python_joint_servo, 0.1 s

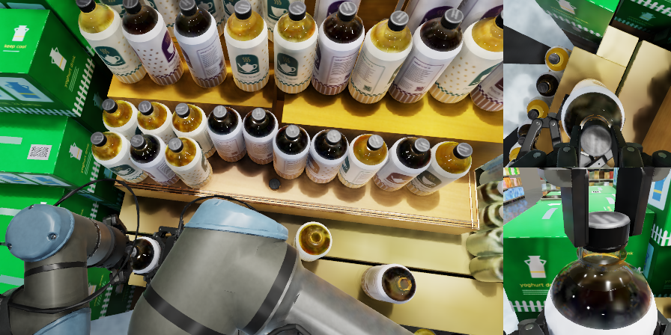R joints -23 -169 -106 71 112 -9, 283 287 149, 0 94 -34, 100 0 -1, 79. L joints -69 -97 -157 -17 91 -92, 284 280 238, -1 4 -100, 92 39 0, 31. Camera 272 -45 966, 31 11 -95, 14 -99 -7
right.servo_j([-0.393, -2.945, -1.844, 1.243, 1.950, -0.151])
right.gripper.move(0.079)
left.servo_j([-1.204, -1.693, -2.745, -0.289, 1.593, -1.610])
left.gripper.move(0.031)

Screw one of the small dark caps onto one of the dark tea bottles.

right.servo_j([-0.393, -2.945, -1.844, 1.246, 1.951, -0.151])
right.gripper.move(0.040)
left.servo_j([-1.204, -1.698, -2.746, -0.284, 1.593, -1.680])
left.gripper.move(0.000)
